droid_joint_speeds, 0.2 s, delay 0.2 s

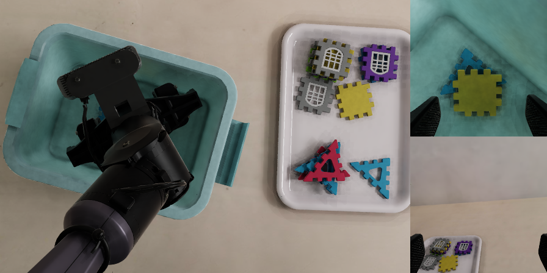R joints -3 -1 0 5 12 2, 188 -281 225, 99 11 -12, 9 -99 -12, 100. L joints -37 108 -57 30 38 -85, 327 158 46, 31 17 -94, 47 -89 -1, 75. Camera 264 103 729, 5 -6 -100, 3 -100 7

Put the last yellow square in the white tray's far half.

[0.00, 0.00, 0.00, 0.00, 0.00, 0.00, 0.00, 0.03, 0.04, 0.12, 0.07, -0.14, 0.12, 0.37]
